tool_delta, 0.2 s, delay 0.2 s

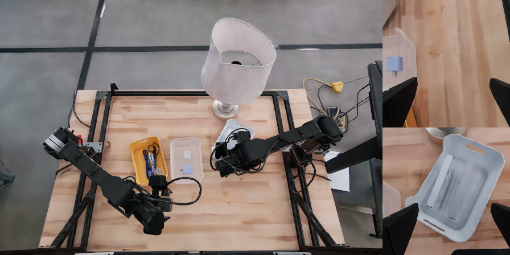R 174 873 327, -4 84 55, 100 6 -2, 79. L -86 867 109, 52 85 7, -6 12 -99, 79. Camera 1036, 0 90 43, 100 0 0

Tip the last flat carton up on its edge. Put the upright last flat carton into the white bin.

done
